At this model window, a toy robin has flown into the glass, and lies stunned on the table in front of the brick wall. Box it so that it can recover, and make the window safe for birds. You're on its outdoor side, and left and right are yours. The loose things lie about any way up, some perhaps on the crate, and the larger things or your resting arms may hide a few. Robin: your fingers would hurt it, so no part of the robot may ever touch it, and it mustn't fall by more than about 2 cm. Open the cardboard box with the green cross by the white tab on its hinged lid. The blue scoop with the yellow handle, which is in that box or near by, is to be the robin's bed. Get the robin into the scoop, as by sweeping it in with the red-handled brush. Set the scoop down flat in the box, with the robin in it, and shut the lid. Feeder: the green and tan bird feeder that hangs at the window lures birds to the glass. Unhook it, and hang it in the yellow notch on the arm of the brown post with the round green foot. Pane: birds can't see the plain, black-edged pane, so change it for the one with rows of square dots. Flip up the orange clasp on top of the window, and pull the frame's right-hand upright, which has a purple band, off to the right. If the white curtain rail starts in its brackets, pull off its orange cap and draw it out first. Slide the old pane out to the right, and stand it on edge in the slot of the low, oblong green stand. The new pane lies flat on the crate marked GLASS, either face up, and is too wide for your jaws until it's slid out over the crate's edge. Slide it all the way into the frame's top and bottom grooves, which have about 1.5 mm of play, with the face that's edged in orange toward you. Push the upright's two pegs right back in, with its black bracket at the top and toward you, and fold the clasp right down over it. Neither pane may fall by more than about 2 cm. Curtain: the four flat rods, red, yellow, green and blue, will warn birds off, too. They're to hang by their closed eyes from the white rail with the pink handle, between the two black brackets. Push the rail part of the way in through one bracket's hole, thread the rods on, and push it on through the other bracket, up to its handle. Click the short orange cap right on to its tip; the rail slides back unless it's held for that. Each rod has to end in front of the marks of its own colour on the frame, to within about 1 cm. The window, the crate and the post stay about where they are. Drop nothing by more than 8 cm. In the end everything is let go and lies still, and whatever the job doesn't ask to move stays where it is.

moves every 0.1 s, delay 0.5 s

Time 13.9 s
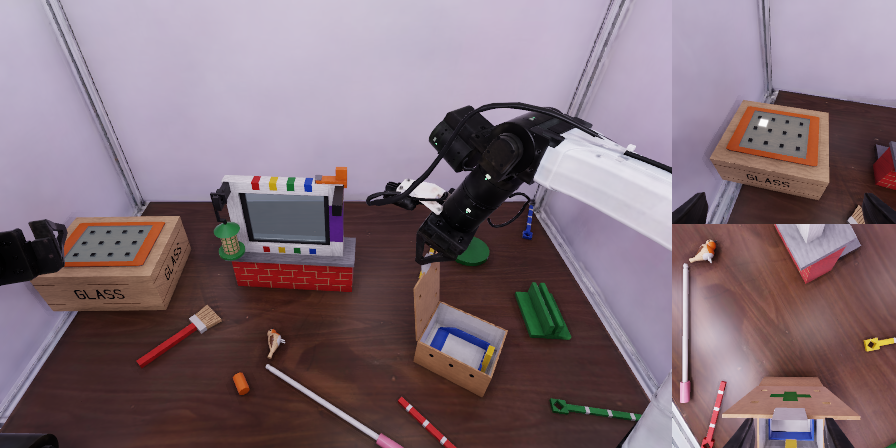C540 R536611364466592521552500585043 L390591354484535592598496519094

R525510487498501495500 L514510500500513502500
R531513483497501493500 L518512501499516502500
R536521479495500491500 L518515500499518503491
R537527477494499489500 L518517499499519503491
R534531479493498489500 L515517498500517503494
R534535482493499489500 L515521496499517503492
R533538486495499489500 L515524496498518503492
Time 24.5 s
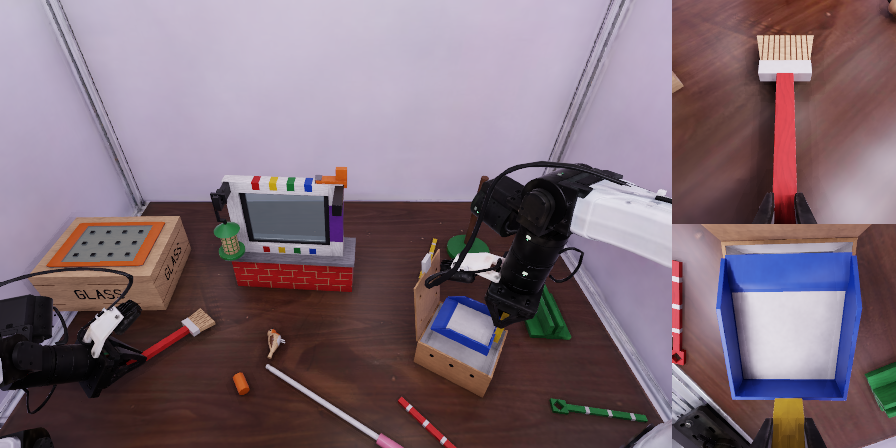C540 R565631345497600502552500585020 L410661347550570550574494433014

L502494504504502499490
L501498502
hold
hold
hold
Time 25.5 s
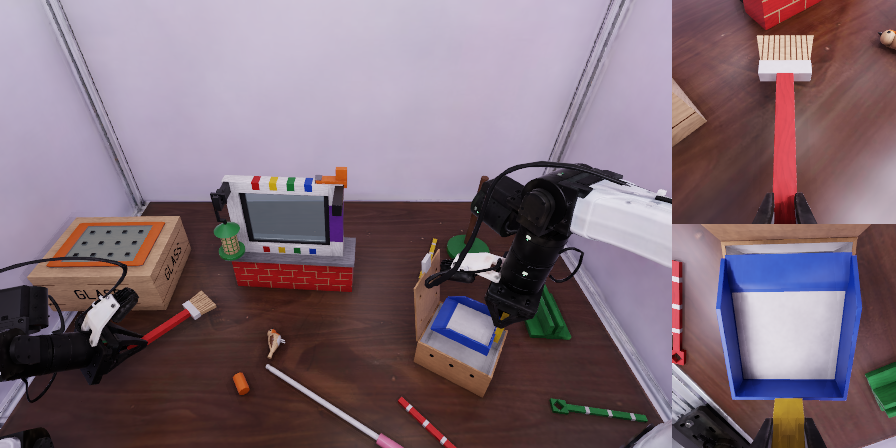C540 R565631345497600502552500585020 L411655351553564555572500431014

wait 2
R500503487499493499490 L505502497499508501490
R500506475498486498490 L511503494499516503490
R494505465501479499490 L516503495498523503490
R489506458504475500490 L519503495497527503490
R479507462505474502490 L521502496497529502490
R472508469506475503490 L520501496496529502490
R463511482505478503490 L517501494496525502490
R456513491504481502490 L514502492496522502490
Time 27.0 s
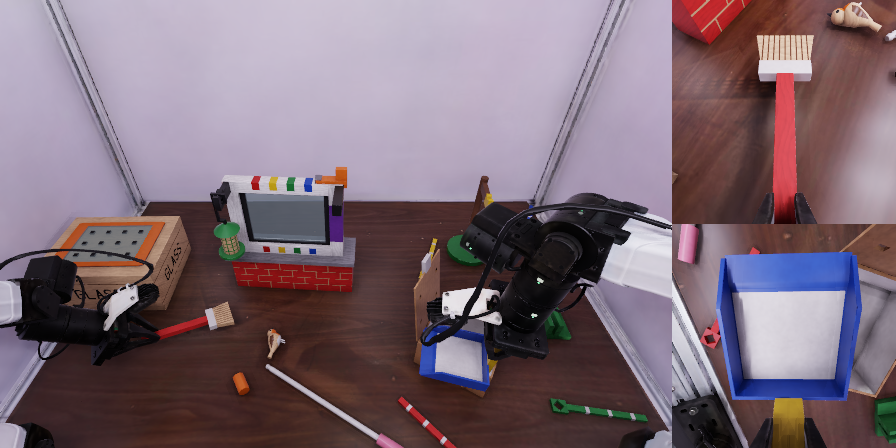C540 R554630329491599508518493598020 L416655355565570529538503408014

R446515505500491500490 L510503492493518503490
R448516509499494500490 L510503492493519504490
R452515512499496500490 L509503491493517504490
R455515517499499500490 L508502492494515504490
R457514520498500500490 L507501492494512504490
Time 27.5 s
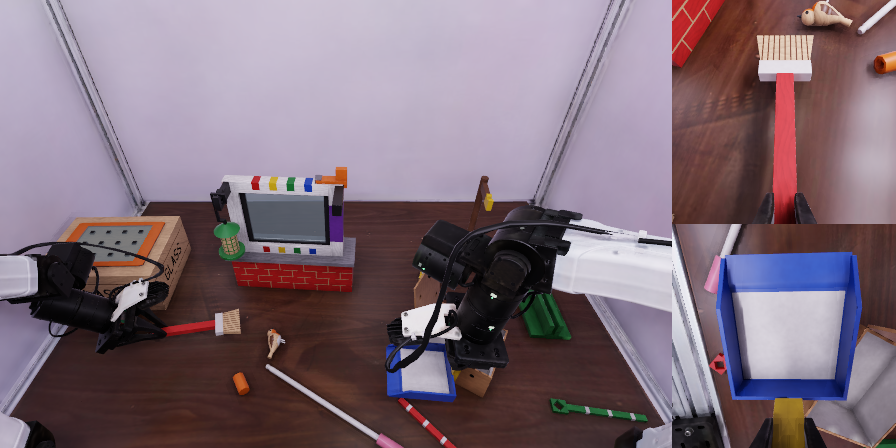C540 R541634328492599506504494600020 L419655357567572518522504403014

R458514522497502500490 L506500494494511503490
R462518524496503499490 L505500495494508503490
R468522524494504497490 L504500494494506503490
R475523523493504496490 L504500492494504503490
R482521523494505497490 L503501490494503502490
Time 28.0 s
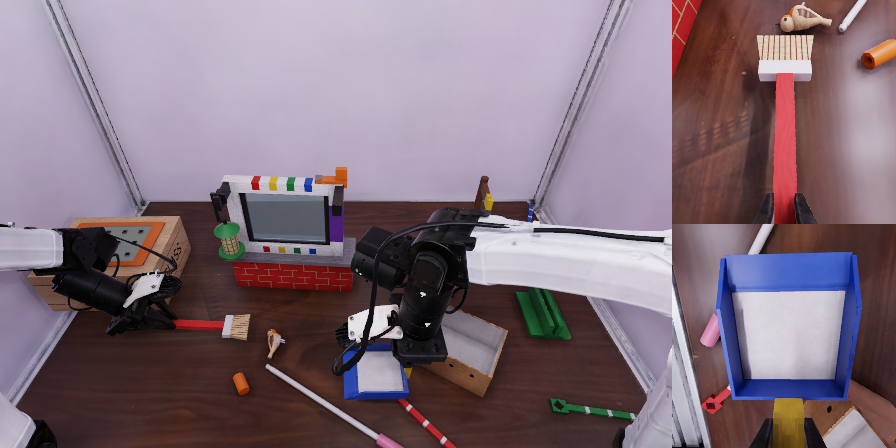C540 R523639334494600504497496600020 L423654361567574503500504400014

R488518518496504497490 L501503488494502502490
R491514514497503499490 L500504487493501502490
R492512511497503499490 L500504486493501502490
R493513510497502499490 L500504486493501502490
R494513508497502499490 L500504487494501502490
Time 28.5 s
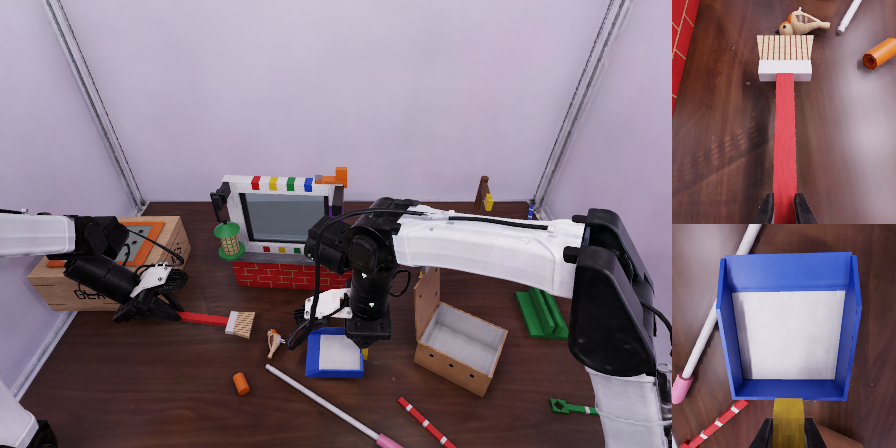C540 R509644345495600503500497600020 L425653364566575500494505400014

R497512504497501499490 L500504489494500501490
R498511502 L500503491496500501490
R496509502498501499490 L500503494
R494510504 L500502496
R493511504499501499490 L500502497
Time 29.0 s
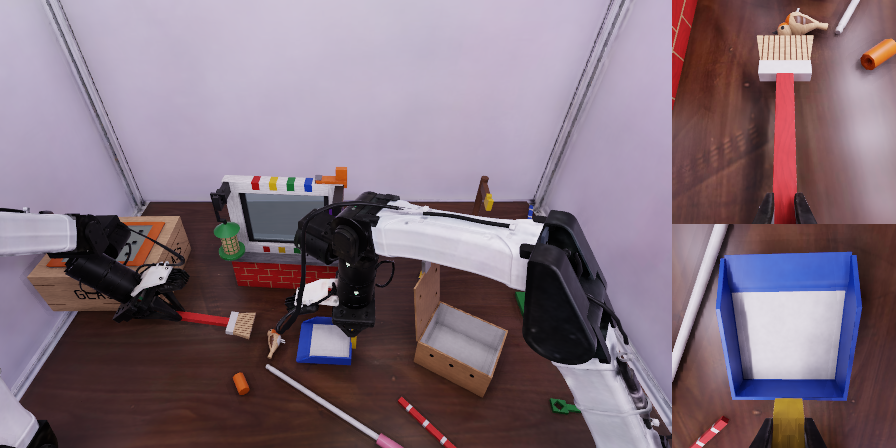C540 R505647352496600503504497600020 L425653363566576498493503400014

R495512503 L500501497
R498511502 L500501498
R500510501
R501509500
R501509500
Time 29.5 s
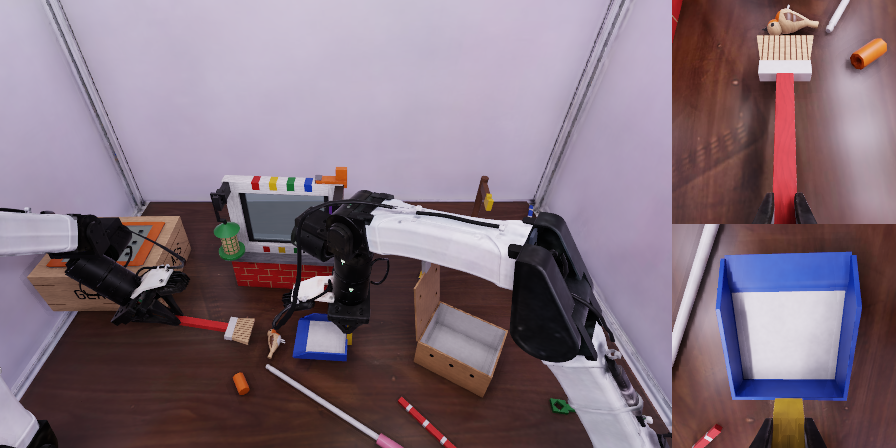C540 R503648354495600503505497600020 L425653362565576495492501400014

R501509500
R501509500
R501508500
R501505500
hold
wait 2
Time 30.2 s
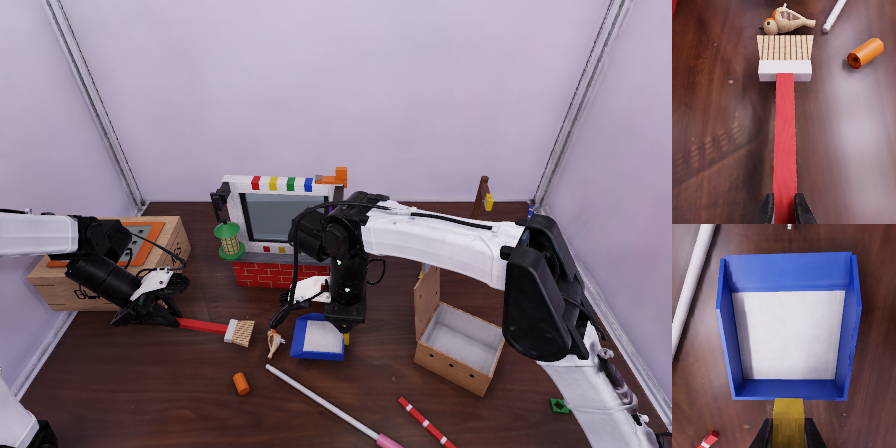C540 R502649354496600503505498600020 L425654361565576495492500400014

hold
R494504495500499499490 L503507501500499500490
R489508492 L506514500500497500490
R485511495 L508515502501498499490
R484513500 L510512505
R489511501 L509507507503501499490
R496509501500500499490 L509507504501502499490
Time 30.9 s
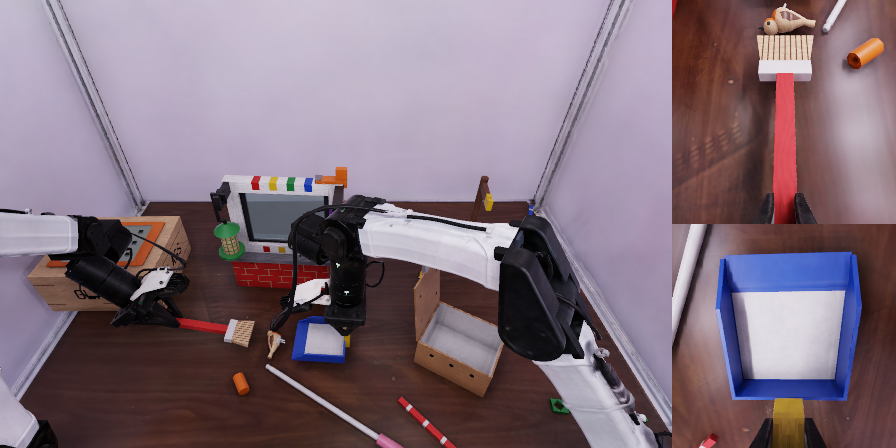C540 R503650354497600502506498600020 L425654361565576495492499400014

R501505498 L507507501
R500503498 L505505501
R500503497 L503504502
R500503497 L503503502
R500503497 L503503502
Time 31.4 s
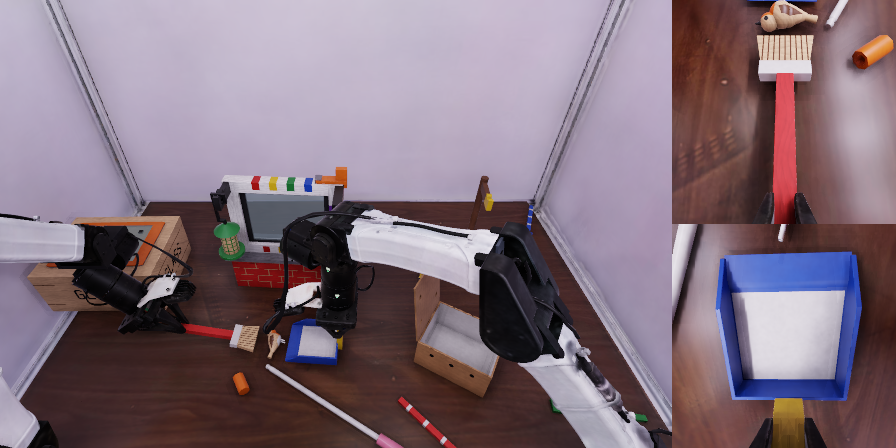C540 R499655356498600501507499600020 L427657360565576495492500400014

R499503497 L503503502
R500503497 L509499504501498499490
R500503498 L515495507503496499490
R500503498 L520494506503497499490
R499502498 L521492506503497499490
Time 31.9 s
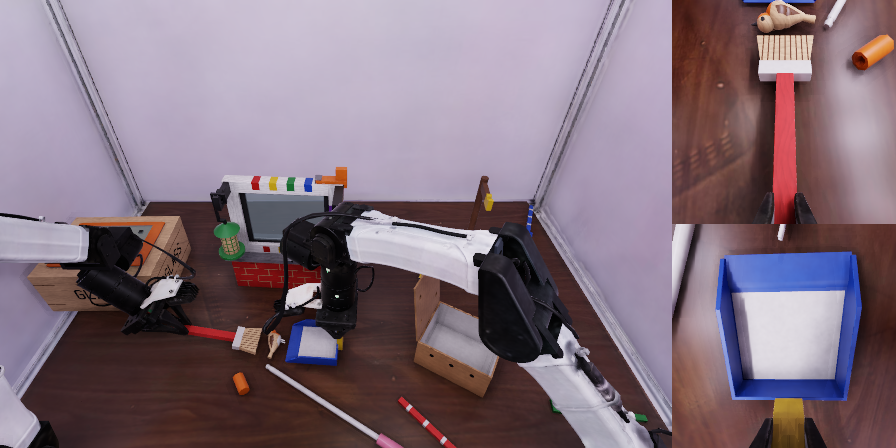C540 R499655356498600501507499600020 L428658360564576494492500400014

R498500499 L520490507504497499490
L520490506504497498490
L520491505504498498490
L520491505504498499490
L520491505504498499490
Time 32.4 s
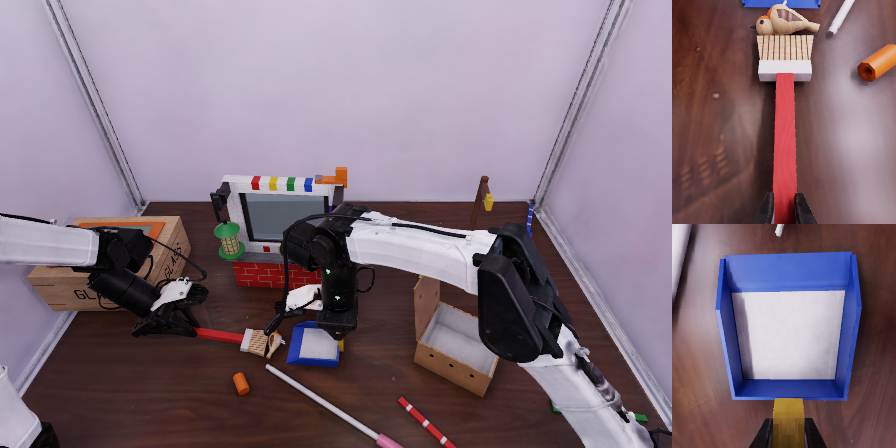C540 R500656355498600501507499600020 L432660360564576494493498400014

L520490505504498499490
L520491506504498499490
L519491507504498499490
L519494506504498500490
L519496505503498500490
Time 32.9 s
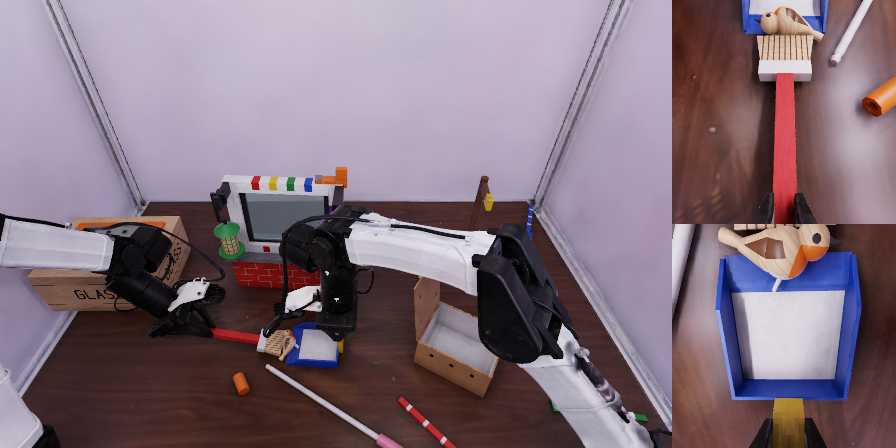C540 R499656355498600501507499600020 L441660359565576494493498400014

L517498504503499501490
L516499502503501501490
L509499503
L504499505
R497497507502499508490 L500491502502501495490
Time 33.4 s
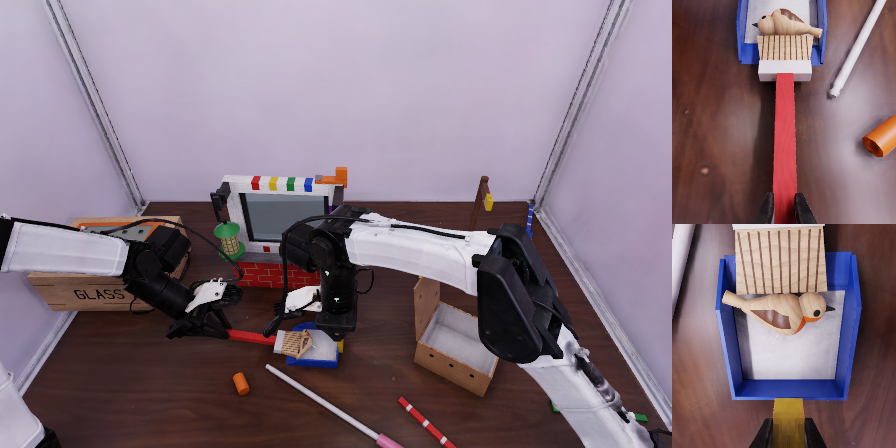C540 R499656355498600501507499600020 L448659358565575493493497400014

R493494513504498515490 L499483498501504490490
R496493510504498517490 L489480496501505485490
R497491505502498516490 L481478494501506482490
R496491505502499512490 L483481493501505486490
R498492503501499509490 L484485495501504489490
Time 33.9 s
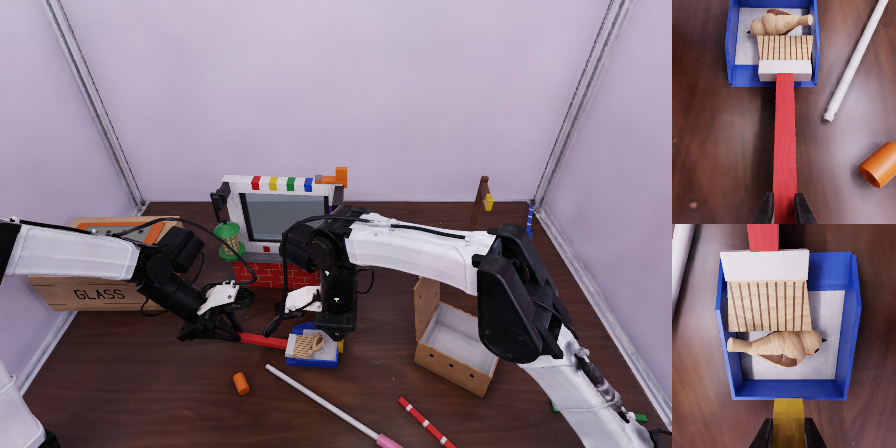C540 R499656355498600501507499600020 L453659356565575492491497400014

R499492501501499506490 L486488497502503491490
R502492499500499505490 L485490500502501492490
R503492498499499504490 L483492503502499493490
R504493498499499503490 L489494501501500494490
R503493498499499503490 L492495501501500495490
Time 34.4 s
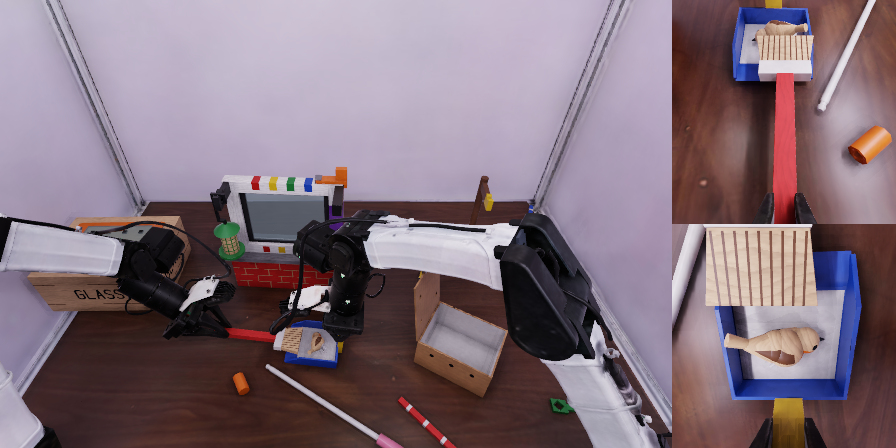C540 R500656355487599503506498600020 L448656357574567490489497401014

R503493498499499503490 L494497501500500496490
R503493498 L493498503500499497490
R503493498 L492498505500498497490
R503493498 L491497506500498497490
R502493499 L493496505500498497490
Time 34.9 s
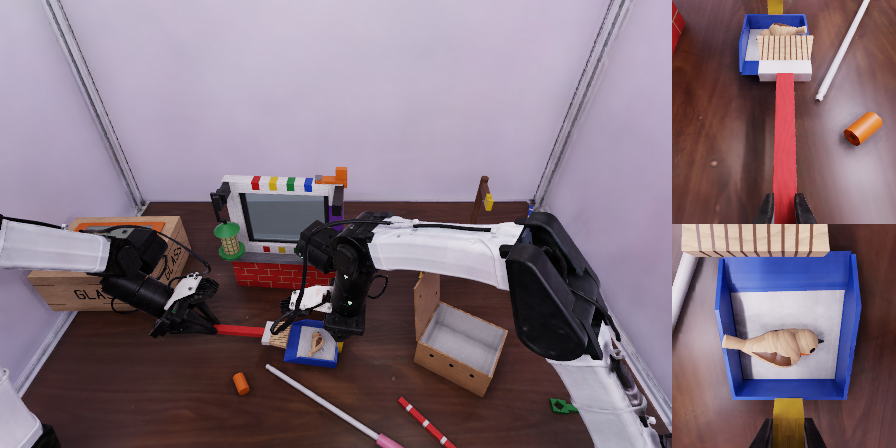C540 R500656355485599504507497600020 L443654357577563491489500401014

R501493500 L496495504
R499493501 L499494503
R499496500 L499494503
L499494503
L499494503
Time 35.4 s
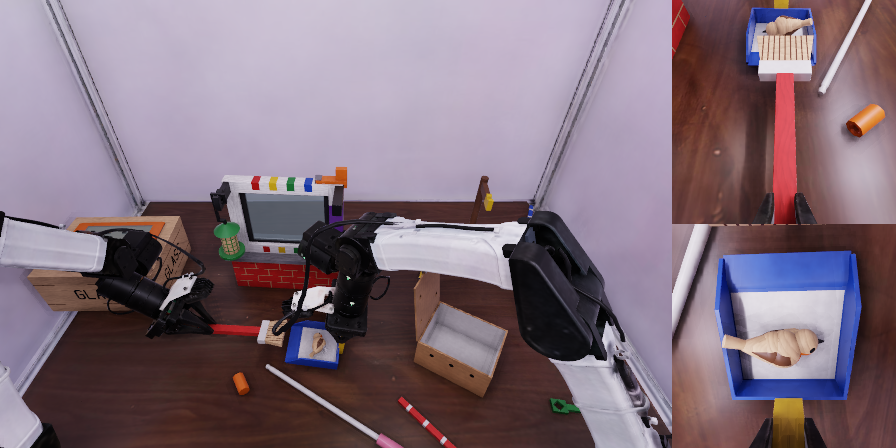C540 R501656354484599503506498600020 L440656358578562493492499400014

L499494503
L500495503
L500496503
L500498501
hold
